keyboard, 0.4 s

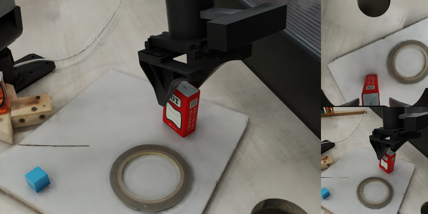R 27 284 378, 13 97 -22, -79 -3 -61, 54. Camera 358, 1 64 77, 100 -1 0

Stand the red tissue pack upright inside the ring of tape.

> a1 x1
